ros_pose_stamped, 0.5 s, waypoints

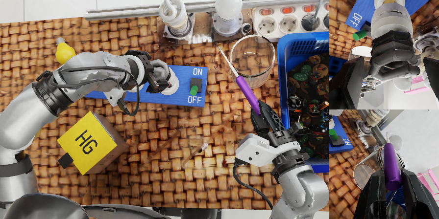R 249 -256 181, 86 41 -30, 49 -52 70, 18. L 336 -47 145, 24 -35 -91, 82 57 0, 68. Camera 145 -202 853, 15 19 -97, 4 -98 -18
right_pose: {position: {x: 0.2488, y: -0.2561, z: 0.1814}, orientation: {x: 0.649, y: 0.478, z: 0.581, w: 0.113}}
right_gripper: {position: 0.0177}
left_pose: {position: {x: 0.3355, y: -0.0467, z: 0.1448}, orientation: {x: 0.450, y: 0.866, z: -0.102, w: 0.192}}
left_gripper: {position: 0.0677}

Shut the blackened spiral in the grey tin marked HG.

right_pose: {position: {x: 0.2311, y: -0.2364, z: 0.1596}, orientation: {x: 0.641, y: 0.478, z: 0.598, w: 0.058}}
right_gripper: {position: 0.0033}
left_gripper: {position: 0.0660}
